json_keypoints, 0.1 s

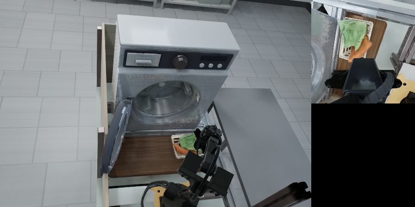R 184 -108 169, 23 -7 -97, -94 -28 -21, 0. Camera -207 245 927, 59 -22 -77, -12 -97 19
{"arm": {"points": [155.7, -99.8, 285.2, 193.1, -105.1, 170.8, 174.3, -110.7, 166.7]}}

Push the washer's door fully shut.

{"arm": {"points": [151.2, -55.3, 321.0, 189.0, -57.8, 206.8, 171.6, -66.8, 202.9]}}
